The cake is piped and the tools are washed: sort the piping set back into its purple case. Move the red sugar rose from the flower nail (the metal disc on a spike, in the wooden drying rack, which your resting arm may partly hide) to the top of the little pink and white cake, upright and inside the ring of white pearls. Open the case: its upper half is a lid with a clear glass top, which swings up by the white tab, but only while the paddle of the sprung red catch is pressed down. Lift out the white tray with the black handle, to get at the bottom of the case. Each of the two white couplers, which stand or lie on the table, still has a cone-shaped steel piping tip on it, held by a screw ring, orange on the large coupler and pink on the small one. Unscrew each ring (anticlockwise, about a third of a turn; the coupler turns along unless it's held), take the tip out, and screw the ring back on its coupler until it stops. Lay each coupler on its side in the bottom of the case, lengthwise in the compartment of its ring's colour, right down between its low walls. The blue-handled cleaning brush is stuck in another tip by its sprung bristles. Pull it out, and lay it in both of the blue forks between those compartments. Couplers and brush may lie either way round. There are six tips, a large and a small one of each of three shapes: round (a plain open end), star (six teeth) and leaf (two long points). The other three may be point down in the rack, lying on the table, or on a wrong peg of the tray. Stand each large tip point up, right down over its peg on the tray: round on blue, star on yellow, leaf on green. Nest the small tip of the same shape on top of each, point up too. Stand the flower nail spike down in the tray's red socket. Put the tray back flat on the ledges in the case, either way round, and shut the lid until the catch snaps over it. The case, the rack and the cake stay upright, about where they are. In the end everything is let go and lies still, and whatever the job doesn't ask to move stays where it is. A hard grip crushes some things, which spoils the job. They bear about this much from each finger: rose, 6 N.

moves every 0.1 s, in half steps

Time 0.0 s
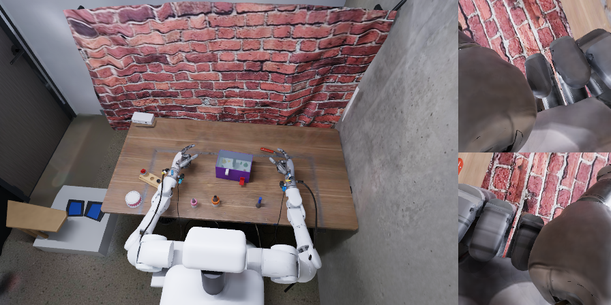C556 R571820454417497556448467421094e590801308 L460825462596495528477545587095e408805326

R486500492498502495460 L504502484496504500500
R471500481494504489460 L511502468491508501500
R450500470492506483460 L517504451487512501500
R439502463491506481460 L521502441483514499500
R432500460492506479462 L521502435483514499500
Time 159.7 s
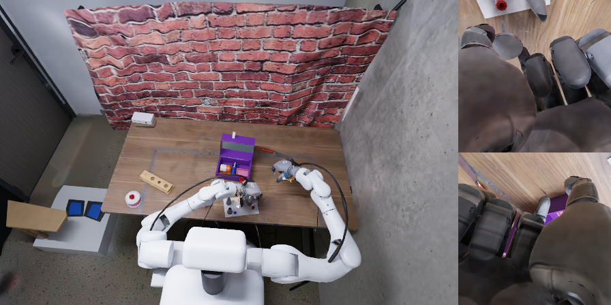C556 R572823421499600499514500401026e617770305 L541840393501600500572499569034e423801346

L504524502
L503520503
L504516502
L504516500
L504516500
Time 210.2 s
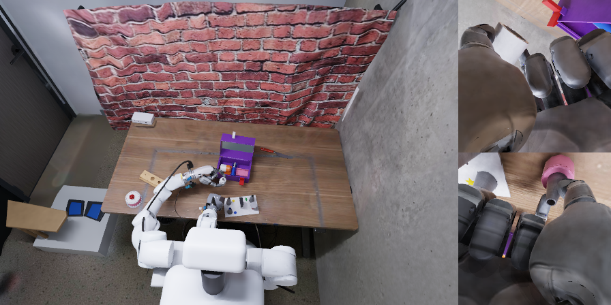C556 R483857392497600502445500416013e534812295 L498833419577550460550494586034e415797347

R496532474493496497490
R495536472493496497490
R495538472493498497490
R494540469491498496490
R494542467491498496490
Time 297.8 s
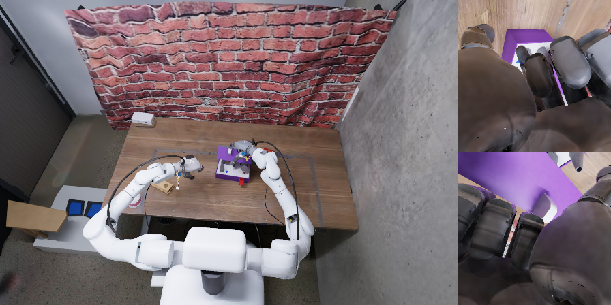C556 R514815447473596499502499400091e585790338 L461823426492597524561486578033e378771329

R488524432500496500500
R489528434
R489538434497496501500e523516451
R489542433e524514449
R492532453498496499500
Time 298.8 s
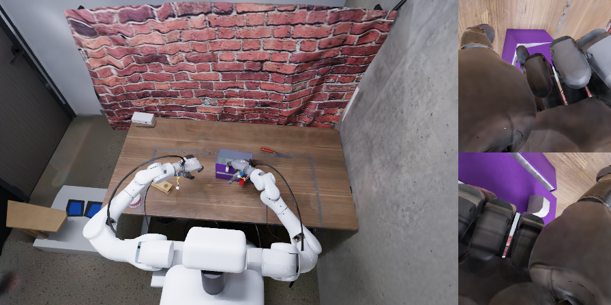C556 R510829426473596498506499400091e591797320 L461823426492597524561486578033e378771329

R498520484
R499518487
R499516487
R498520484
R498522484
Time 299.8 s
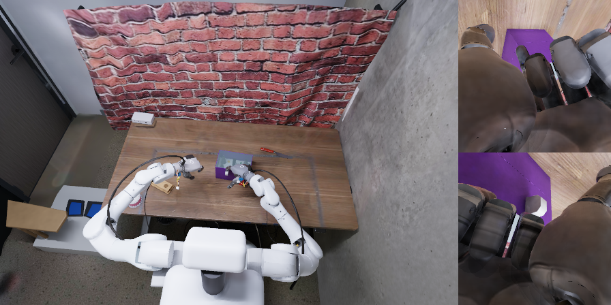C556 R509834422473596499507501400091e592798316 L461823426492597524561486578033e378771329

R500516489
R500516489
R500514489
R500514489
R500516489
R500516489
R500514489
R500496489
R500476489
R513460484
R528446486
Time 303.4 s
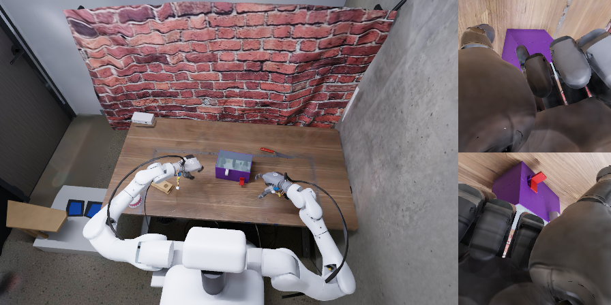C556 R548815399474596498507500400091e611782285 L461823426492597524561486578033e378771329

hold
hold
hold
hold
hold
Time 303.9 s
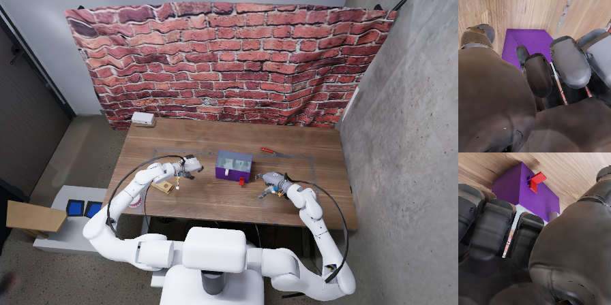C556 R549815399473596498507500400091e611782285 L461823426492597524561486578033e378771329

hold
hold
hold
hold
hold
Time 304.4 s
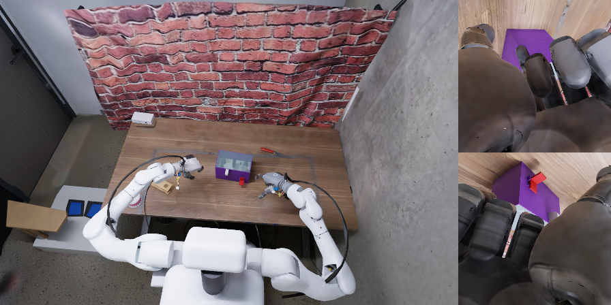C556 R549815399473596498507500400092e611782285 L461823426492597524561486578033e378771329

done
